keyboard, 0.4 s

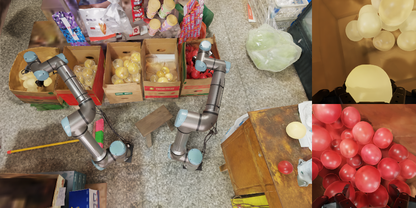R 329 1386 937, 2 100 7, 57 5 -82, 80. L -835 1376 814, -14 99 -2, 23 5 97, 75. Camera 1596, 0 91 42, 100 0 0

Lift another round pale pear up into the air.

R> r1 x1 L> r55 s13 i5 e26 j6 x30
